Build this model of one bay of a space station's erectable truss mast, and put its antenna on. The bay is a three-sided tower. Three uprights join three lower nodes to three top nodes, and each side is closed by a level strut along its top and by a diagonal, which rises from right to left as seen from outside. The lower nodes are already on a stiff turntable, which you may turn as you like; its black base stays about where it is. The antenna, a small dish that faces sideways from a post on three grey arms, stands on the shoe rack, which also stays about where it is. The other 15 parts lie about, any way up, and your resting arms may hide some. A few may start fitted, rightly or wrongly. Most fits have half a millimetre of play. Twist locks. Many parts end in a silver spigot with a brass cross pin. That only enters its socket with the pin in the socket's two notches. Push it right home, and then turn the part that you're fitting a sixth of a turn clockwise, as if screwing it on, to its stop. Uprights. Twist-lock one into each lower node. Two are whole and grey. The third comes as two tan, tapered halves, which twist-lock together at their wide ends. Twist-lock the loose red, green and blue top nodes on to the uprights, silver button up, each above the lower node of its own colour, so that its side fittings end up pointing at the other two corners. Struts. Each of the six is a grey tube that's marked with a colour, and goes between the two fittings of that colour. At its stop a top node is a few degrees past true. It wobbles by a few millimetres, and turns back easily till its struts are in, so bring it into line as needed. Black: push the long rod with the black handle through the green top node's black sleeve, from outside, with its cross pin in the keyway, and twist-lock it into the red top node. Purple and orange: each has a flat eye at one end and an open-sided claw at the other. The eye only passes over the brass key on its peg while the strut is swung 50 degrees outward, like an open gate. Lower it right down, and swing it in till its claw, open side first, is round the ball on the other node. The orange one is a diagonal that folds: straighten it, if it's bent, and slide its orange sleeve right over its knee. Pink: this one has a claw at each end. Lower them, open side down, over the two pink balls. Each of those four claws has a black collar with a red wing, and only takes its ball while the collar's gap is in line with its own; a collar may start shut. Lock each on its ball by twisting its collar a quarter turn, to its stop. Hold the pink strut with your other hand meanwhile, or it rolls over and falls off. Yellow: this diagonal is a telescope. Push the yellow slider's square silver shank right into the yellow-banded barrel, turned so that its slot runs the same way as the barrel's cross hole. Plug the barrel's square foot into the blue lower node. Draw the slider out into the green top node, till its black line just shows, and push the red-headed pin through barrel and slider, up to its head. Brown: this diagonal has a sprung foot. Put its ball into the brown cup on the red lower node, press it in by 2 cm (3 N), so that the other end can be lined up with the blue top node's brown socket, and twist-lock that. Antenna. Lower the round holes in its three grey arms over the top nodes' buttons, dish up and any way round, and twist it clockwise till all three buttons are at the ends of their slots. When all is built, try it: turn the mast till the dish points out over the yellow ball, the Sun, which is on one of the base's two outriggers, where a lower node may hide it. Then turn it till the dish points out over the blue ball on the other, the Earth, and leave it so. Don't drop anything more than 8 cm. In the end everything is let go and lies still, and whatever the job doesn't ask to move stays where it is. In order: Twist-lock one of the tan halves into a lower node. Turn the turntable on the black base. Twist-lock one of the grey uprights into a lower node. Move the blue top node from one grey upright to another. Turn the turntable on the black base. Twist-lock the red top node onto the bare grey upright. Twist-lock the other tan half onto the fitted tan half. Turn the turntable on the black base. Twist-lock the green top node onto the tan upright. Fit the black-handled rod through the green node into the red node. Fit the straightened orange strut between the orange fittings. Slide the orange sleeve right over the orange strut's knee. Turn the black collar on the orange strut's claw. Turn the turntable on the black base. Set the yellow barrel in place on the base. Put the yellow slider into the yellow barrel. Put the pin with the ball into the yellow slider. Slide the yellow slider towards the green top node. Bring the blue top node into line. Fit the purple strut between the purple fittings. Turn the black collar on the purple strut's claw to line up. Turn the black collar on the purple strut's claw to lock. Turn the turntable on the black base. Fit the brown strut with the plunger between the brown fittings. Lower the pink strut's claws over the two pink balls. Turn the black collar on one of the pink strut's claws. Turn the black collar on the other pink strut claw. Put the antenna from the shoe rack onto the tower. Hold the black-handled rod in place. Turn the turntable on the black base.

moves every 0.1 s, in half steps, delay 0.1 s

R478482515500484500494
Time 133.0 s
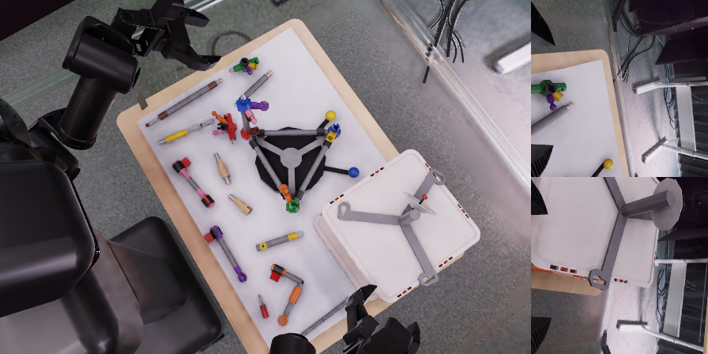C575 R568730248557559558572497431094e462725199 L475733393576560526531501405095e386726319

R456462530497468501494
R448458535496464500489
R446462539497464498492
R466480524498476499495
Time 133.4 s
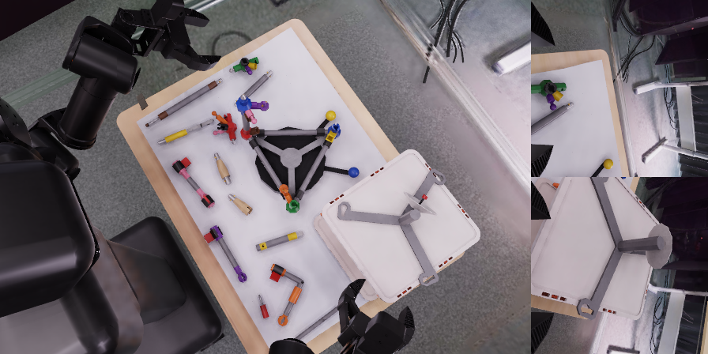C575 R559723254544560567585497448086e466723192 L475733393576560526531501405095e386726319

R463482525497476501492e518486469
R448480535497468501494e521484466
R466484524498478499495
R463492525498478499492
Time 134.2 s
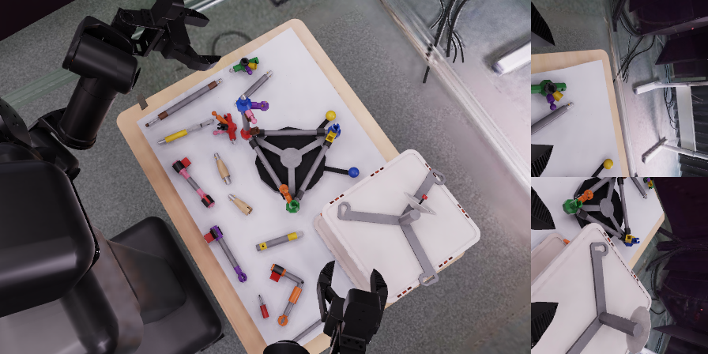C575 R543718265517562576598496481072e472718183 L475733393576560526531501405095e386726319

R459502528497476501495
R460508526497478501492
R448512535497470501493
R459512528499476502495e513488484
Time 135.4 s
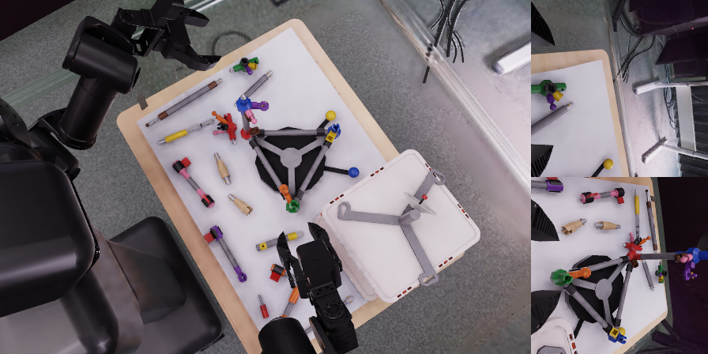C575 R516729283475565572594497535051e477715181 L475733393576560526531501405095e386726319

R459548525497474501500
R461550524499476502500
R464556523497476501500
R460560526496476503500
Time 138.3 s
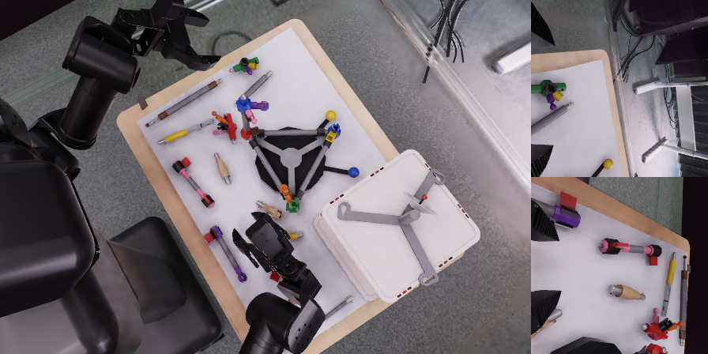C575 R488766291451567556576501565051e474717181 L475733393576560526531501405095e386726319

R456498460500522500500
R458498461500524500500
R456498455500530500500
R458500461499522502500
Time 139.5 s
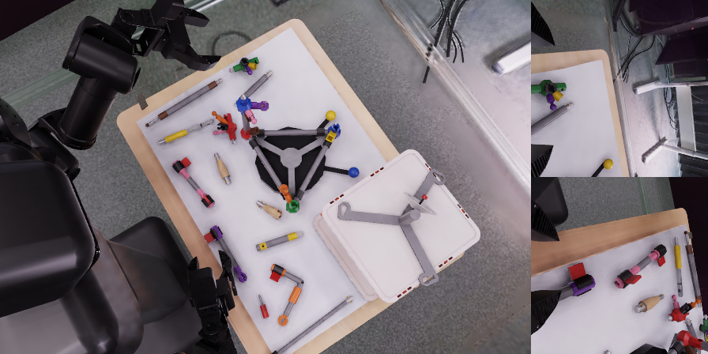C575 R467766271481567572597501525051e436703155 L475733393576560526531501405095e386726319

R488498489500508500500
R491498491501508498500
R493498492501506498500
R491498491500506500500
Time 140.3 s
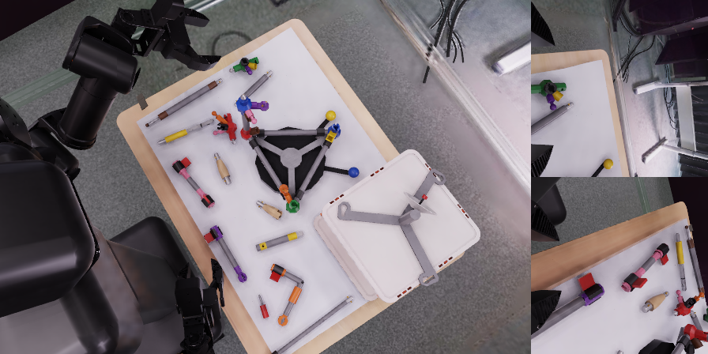C575 R463766267488567573599500516051e428697152 L475733393576560526531501405095e386726319

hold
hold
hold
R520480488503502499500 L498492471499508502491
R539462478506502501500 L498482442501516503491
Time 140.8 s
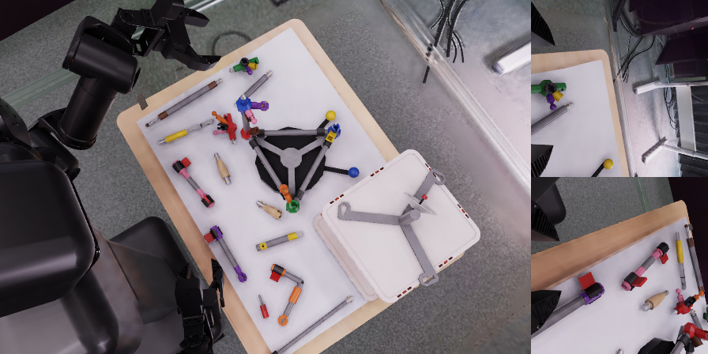C575 R464765267488566574599500515051e427697153 L475732392576560525530501405094e386726319

R550456473504504500500 L498476430501520503492
R533474482 L499488456501512503500
R530474483503502499500 L501494457502512501490
R538464478506502501500 L503496437501516503491e466494508
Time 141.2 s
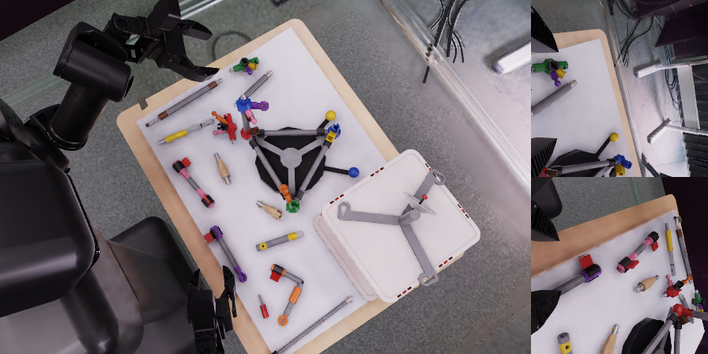C575 R471758263489564576599500514051e427694150 L475729381578561517520502402085e381726320

R551456471505502498500 L505492425500520504493e463492514
R533474482 L502494455501512503500
R532474484503502499500 L506502453500512500491
R539462478506504501500 L507506438501516503491
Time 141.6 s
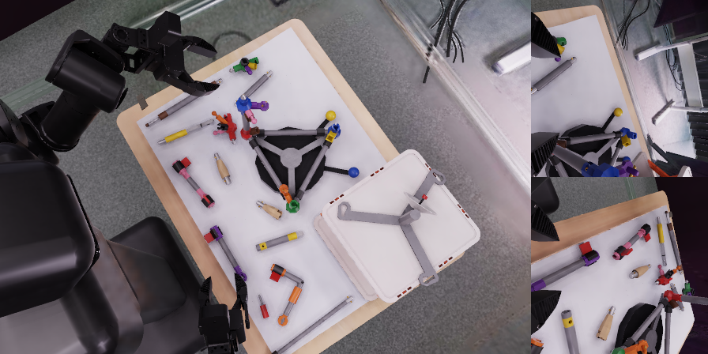C575 R478751259490561578599500513051e427693149 L476728370578562509509502400076e376725321

R552454472505504498500 L511506423500520504493
R532474484 L507502454499512502500
R532474484503502499500 L509508455500512500491
R539462478504504500500 L513514441501516503492
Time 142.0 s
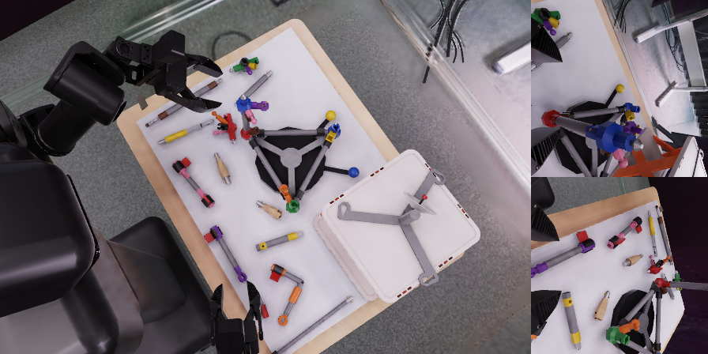C575 R485744255490559580599501512051e427692149 L478729359577563501499502400068e374725320

R552456472505504498500 L514518425498518503493
R532472484 L508510456499510502500
R536474481503504499500 L511516456501512503491
R542464478504504500500 L515522444502516501492
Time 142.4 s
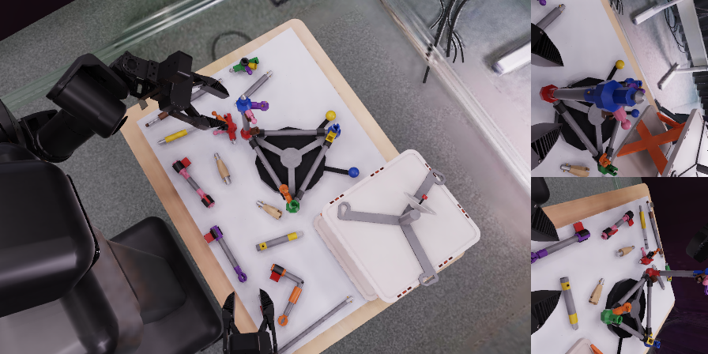C575 R492737251491556582599500510051e428693149 L480732348576564493489502401060e372725319

R555458471505504498500 L516528431499518502494
R535476483 L508520456498510503500
R536476481503504499500 L512522458499510502491
R540464477504504500500 L518530448501514503491
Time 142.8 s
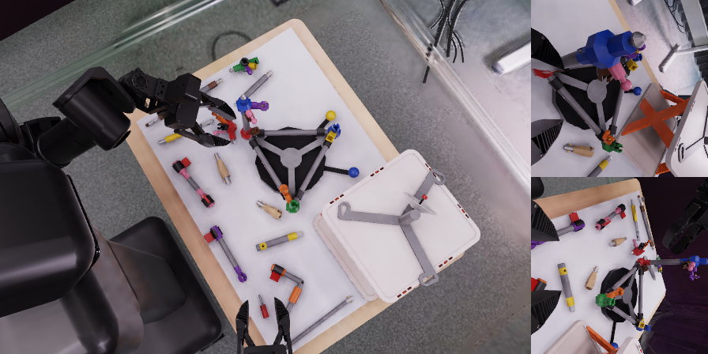C575 R500730247493553584600500509051e431695149 L483736337574565486480502402052e371725317

R553456470504504500500 L519540433498518503493
R533474482 L511524460499512502500
R535474483503504499500e516516509 L512528463499510502500
R540464477504504500500e522518510 L517538452501514503500
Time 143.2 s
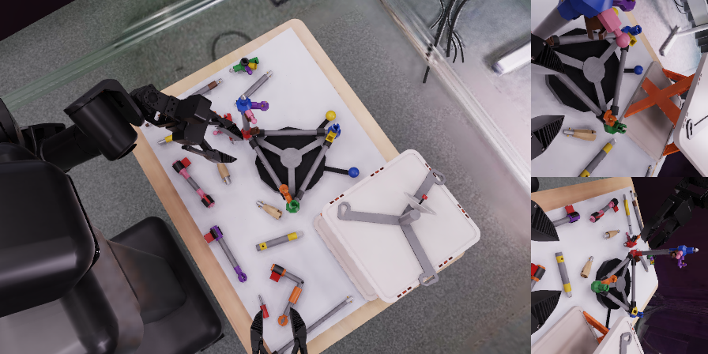C575 R507723242494551586600500507051e435697150 L486741328572566479471502404045e371725316

R552454472505504498500 L518548439498518503500e502498513
R533474482 L511528465499510502500e499498518
R535474483504504500500 L511530472501510503500
R540464477506504501500 L518542460501514503500
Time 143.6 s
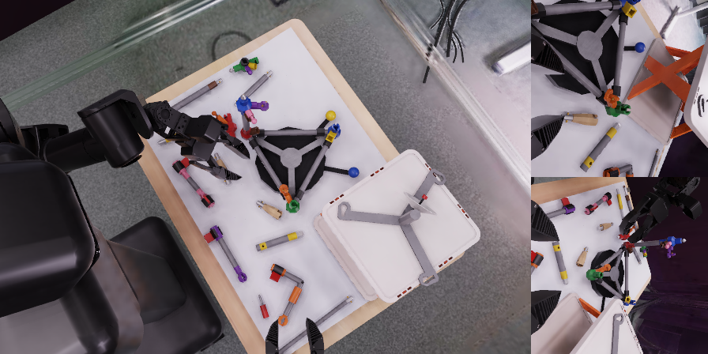C575 R514716238495548588600500505051e439699150 L489748319569567473462501408045e371725317

R550458473504504500500 L518550455500516504500
R533472482 L512532470499510502500
R516488493 L513526477500508500500
R504498497 L510530478499508502500e506498517
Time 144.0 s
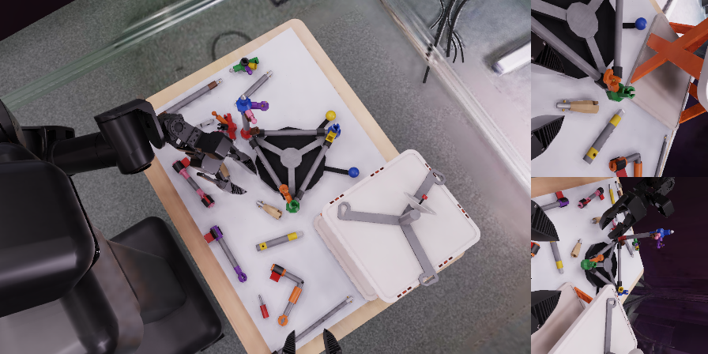C575 R521710235496546589600500504051e445699150 L492756312565568467454501411045e373725317

L509530480499508502500e507498520
L509522489502506501500
L507518488502504501500
L506514490500504500500
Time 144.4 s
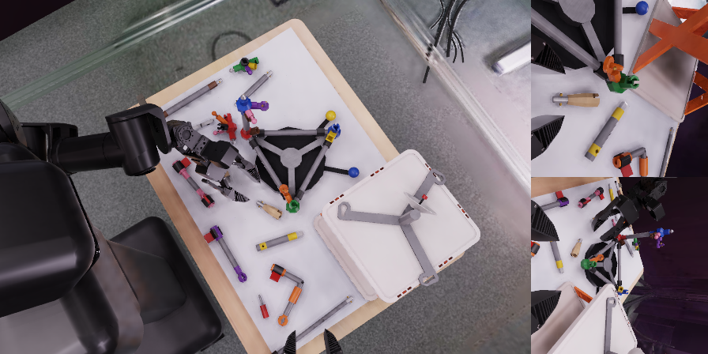C575 R521710235496546589600500504051e445699150 L494761309563569464450500413045e374725319

L505512491
L504510493499504502500e506498515
L503510490e505498519
L505510496
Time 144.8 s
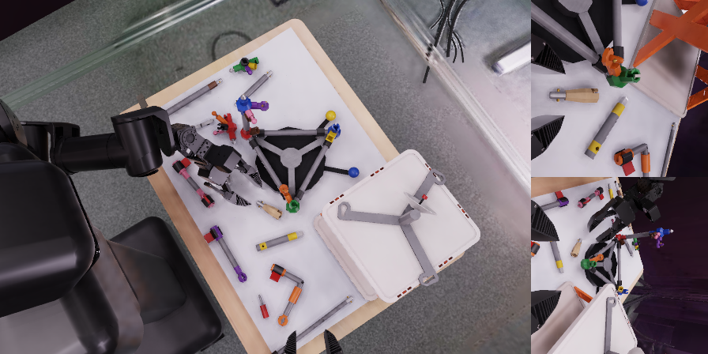C575 R522710234496546589600501504051e445699150 L495763307562569462448500415045e375725320

L502510492500502500500
L502506497
hold
hold
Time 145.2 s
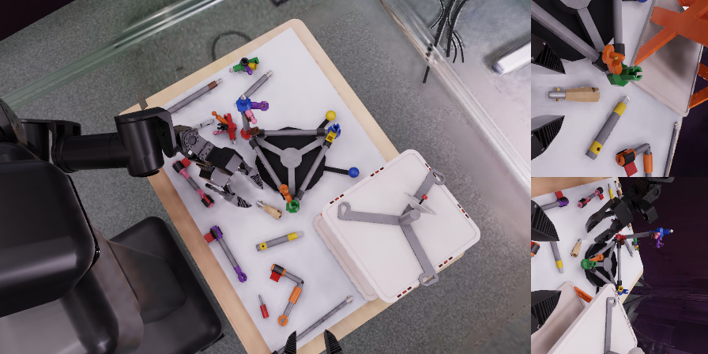C575 R522710234496546589600501504051e445699150 L495765306561569461447500415045e375725321

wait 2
L515516490502502501500
L530530480
L531532476
L525530480
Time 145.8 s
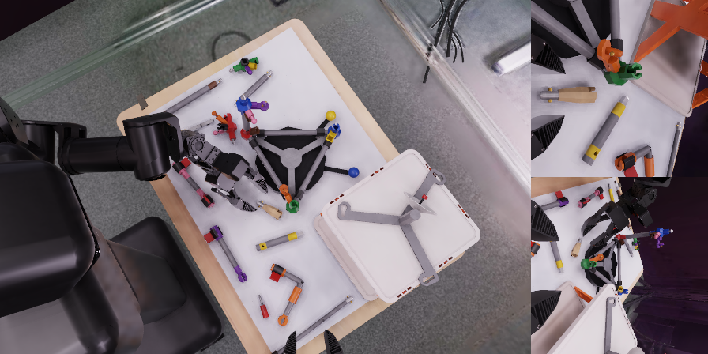C575 R522710234496546589600501504051e445699150 L499769304561569461446500416045e378725321

L520526484
L518522487e521500512
L510512494502500501460e514498517
L502504501502502501460
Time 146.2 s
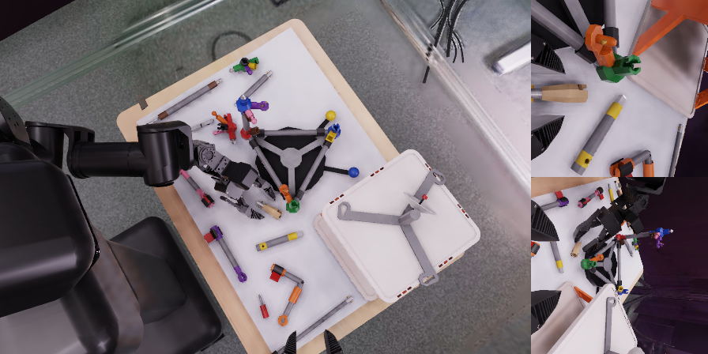C575 R522710234496546589600501504051e445699150 L503773300561569461447500415040e382726320

L501500498500502500466
L500500500500500500482
L500500500500500500482
L500500500500500500482
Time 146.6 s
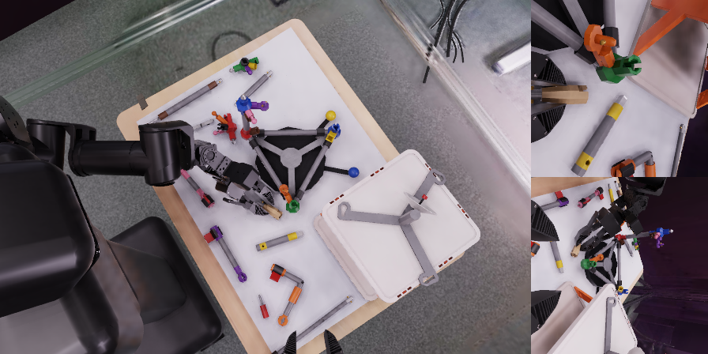C575 R522710234496546589600501504051e445699150 L503774301561570461446500416019e383726321

L496480503
L491462504
L492450507
L493450508
L499470506
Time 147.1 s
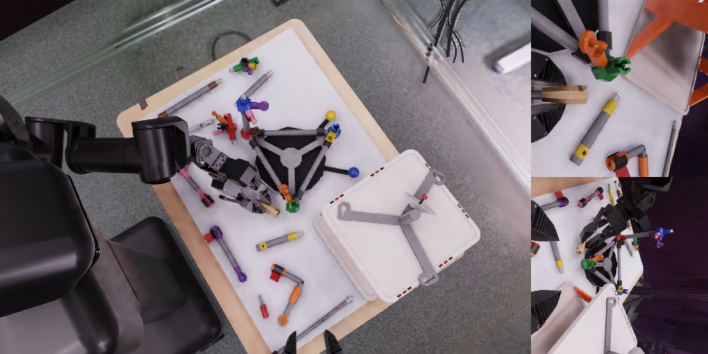C575 R522710234496546589600501504051e445699150 L501767301560570461446500416019e382725322

L503488504
hold
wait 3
R485502523497492498500 L487472499501506498490
R469506547493486496500 L472446496499512497490
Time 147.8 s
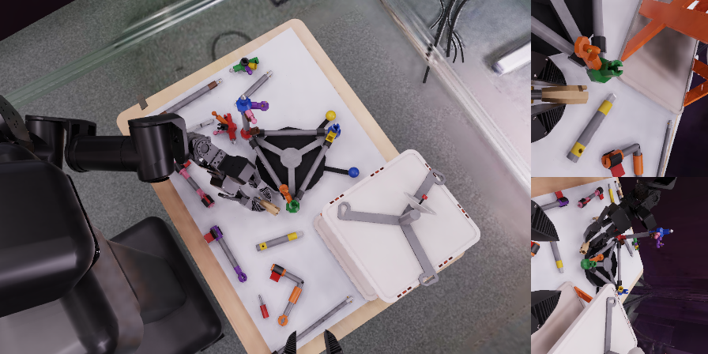C575 R521710235496546589600501504051e445699150 L501763301560570461445500416019e382725324

R460506560492482493500 L471430495501514494490
R473504540495488497500 L483454497500510496490
R473504540495488497500 L481456496500510496490
R467506550493484496500 L473444494500512496490
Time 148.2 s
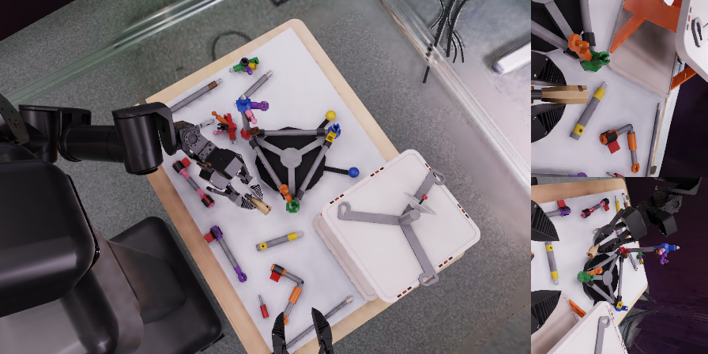C575 R516711244489550586599498514051e450698149 L495753300558568456438501421019e379723329

R461506558492480493500 L469432494501514494490
R474506538494488494500 L481454496500510496490
R471506539495488497500 L481456496500510496490
R467506550493484496500 L473444494500512496490
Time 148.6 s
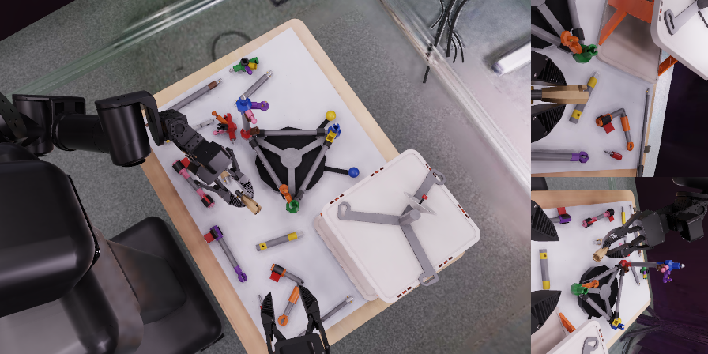C575 R510712253482555582597496524051e458696148 L490742299556567451432503427019e378721334

R461504558492480493500 L471432495499514493490
R471502539495486497500e542500512 L481454496500510496490
R471504539495486497495e544500515 L480456498500508496490
R466506552494484494495 L473442494500512496490
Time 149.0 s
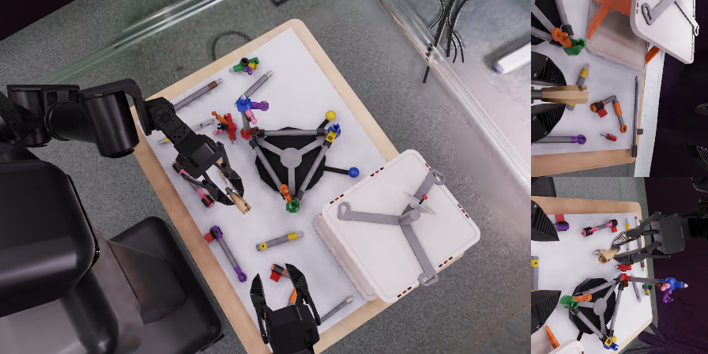C575 R504713262476559577594495534050e469694150 L485732298554565446426505433019e377719339

R458506559492482493500 L471432495500514496490
R470504538495488497500 L483454497500510496490
R471502539495486497500 L496482500
R465506551491482495500
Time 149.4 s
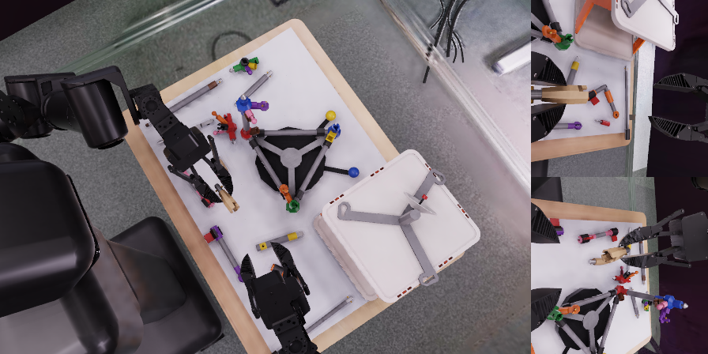C575 R498714271470564571590494543046e481692154 L481722297551563442422507438019e378717343

R463506555492482493500
R475502536496488495500
R479502530497490496500
R481504530497490498500
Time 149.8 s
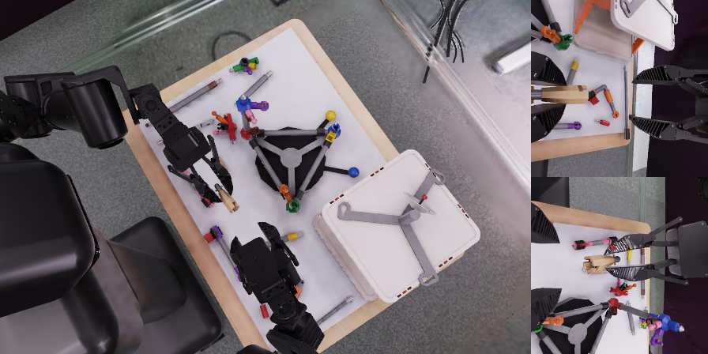C575 R493715280466568565585494552046e493691162 L480722297551563442421507439019e378717343

R480504528497490498500
R485502523497492498500
R486502517498494499500
R489502515498496499500
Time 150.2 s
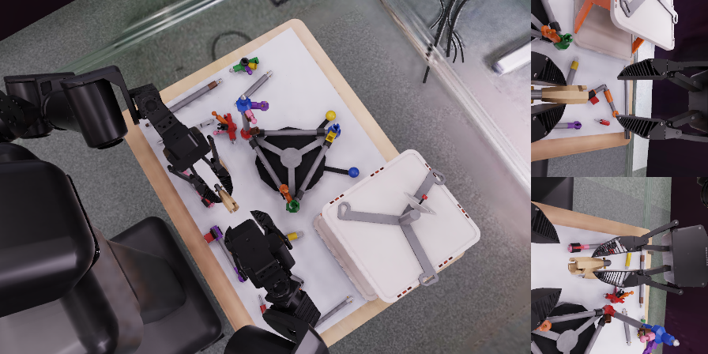C575 R489716285463570561582494557046e498693169 L480722297551563442421507439019e378717343

R490504513498496499500
R491502511 Le501506489
R491502511498496499500 Le501506489
R491502511
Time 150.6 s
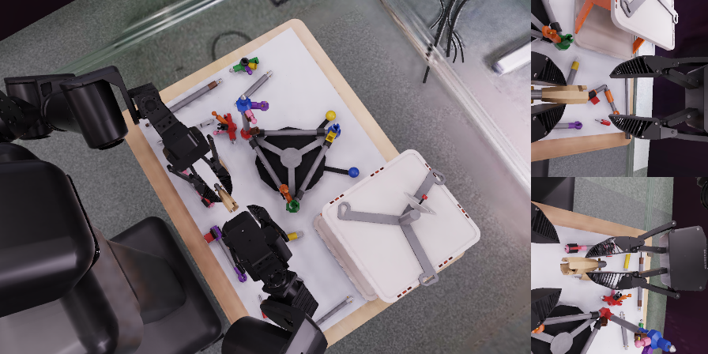C575 R488716287462571559581494559046e500693173 L480722297551563442421507439019e378717342

R492502510498496499500
R495502504
hold
hold
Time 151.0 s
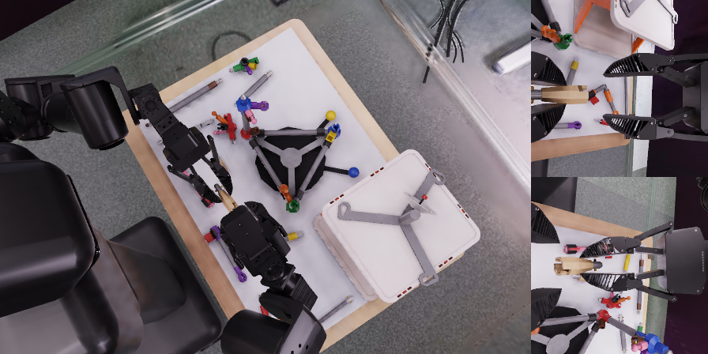C575 R487716288461572558580494560046e502693175 L480722297551563442421507439019e378717342

hold
hold
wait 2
R493512512
R488520521
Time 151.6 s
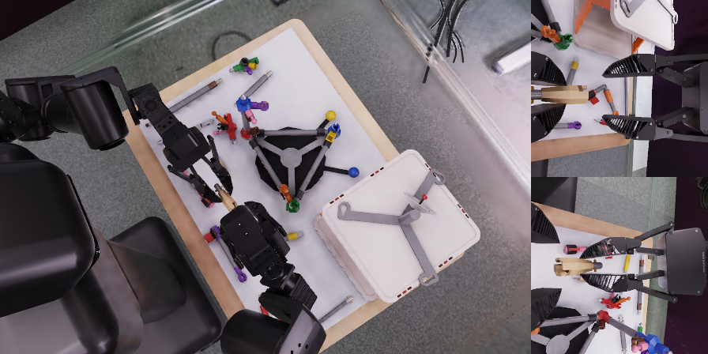C575 R487717289461572558579494560046e502694175 L480722297551563442421507439019e378717342

R488518518
R492516514499500497500
R493514512
R491512511
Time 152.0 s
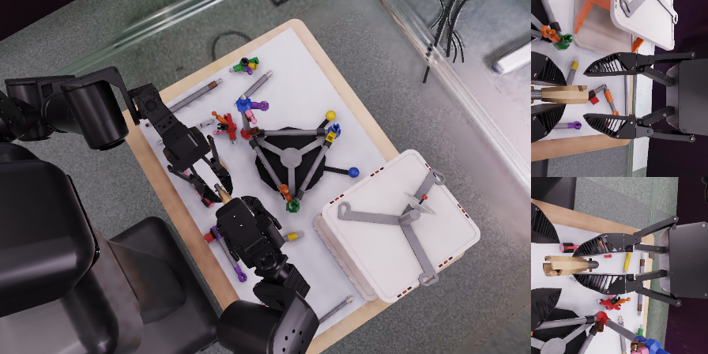C575 R485720292462572558579494560046e502696179 L480722297551563442421507439019e378717342

R496508511
R497508510
R498508508
R496508507
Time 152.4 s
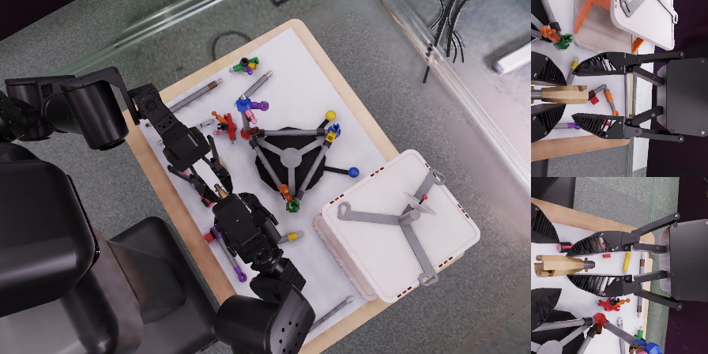C575 R483722294462572558579494561046e502697180 L480722297551563442421507439019e378717342

R496508507
R497506505
R501502503500500500460
R502500501500500500460
